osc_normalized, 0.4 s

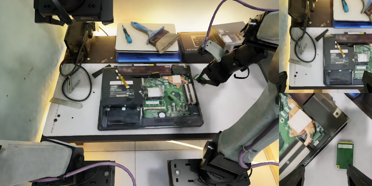R 300 -222 69, 24 41 -88, 73 -68 -11, 52. L 267 125 310, 46 0 -89, 1 -100 0, 90. Camera -82 16 563, 54 -2 -84, -2 -100 1

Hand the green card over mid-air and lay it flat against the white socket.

[-0.001, 0.003, 0.003, 0.002, 0.004, 0.002, -0.16, 0.000, 0.000, 0.000, 0.000, 0.000, 0.000, -1.00]
